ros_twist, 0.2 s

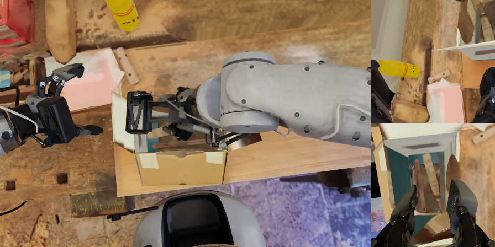R 373 32 216, 13 51 -85, 99 -15 6, 42. L 423 170 261, 35 -84 -41, -81 -5 -59, 119. Camera 235 13 801, 20 -3 -98, -14 -99 0

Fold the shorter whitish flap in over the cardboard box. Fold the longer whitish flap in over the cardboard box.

right_twist: {linear: {x: 0.044, y: -0.022, z: 0.100}, angular: {x: 0.22, y: -0.74, z: -0.31}}
right_gripper: {position: 0.070}
left_twist: {linear: {x: 0.000, y: 0.000, z: 0.000}, angular: {x: 0.00, y: 0.00, z: 0.00}}
left_gripper: {position: 0.120}
